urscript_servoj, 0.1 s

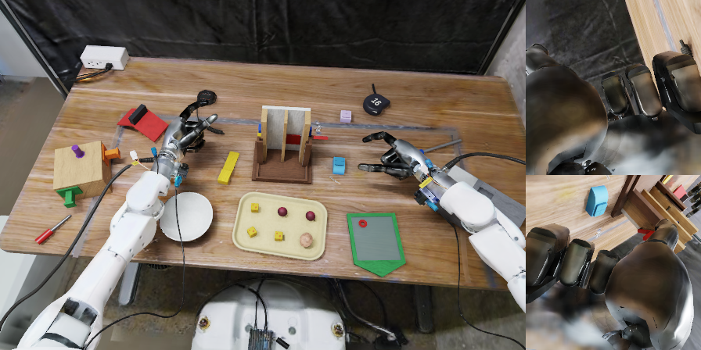R joints -52 -55 -21 -85 20 16 9, 574 -225 114, 19 93 -31, -95 26 20, 84, tips -7 -111 247, -8 -212 247, 13 -139 144, 30 -147 139, 45 -146 122. L joints 49 30 23 -76 -36 -14 -3, 663 179 157, 47 -87 16, 80 34 -49, 95, tips -53 107 239, -57 218 239, -17 145 149, 0 151 138, 18 158 128. Camera 38 19 900, 52 2 -86, 4 -100 0
servoj([-0.9089, -0.9595, -0.3683, -1.4855, 0.3543, 0.2762, 0.1624]) # right
rq_move(29) # right
set_thumb([-0.007, -0.111, 0.247]) # right
set_index([-0.008, -0.212, 0.247]) # right
set_middle([0.013, -0.139, 0.144]) # right
set_ring([0.030, -0.147, 0.139]) # right
set_little([0.045, -0.146, 0.122]) # right
servoj([0.8489, 0.5274, 0.3987, -1.3183, -0.6285, -0.2474, -0.0441]) # left
rq_move(0) # left
set_thumb([-0.053, 0.107, 0.239]) # left
set_index([-0.057, 0.218, 0.239]) # left
set_middle([-0.017, 0.145, 0.149]) # left
set_ring([0.000, 0.151, 0.138]) # left
set_little([0.018, 0.158, 0.128]) # left

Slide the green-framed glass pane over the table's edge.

servoj([-0.9292, -1.0690, -0.3630, -1.5668, 0.3038, 0.2475, 0.1966]) # right
rq_move(45) # right
set_thumb([-0.006, -0.113, 0.247]) # right
set_index([-0.008, -0.210, 0.248]) # right
